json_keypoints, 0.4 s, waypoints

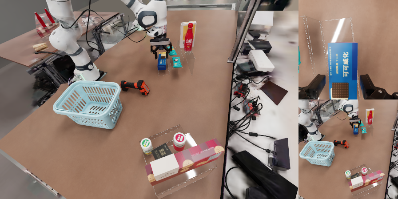R 504 276 98, 0 0 -100, -95 -30 0, 64. Camera 841 -541 643, -36 56 -75, 91 41 -13
{"arm": {"points": [503.7, 276.8, 217.5, 543.8, 288.9, 97.6, 463.8, 263.9, 97.5]}}

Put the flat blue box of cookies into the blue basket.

{"arm": {"points": [501.8, 276.0, 186.3, 541.9, 288.1, 66.3, 461.9, 263.2, 66.3]}}
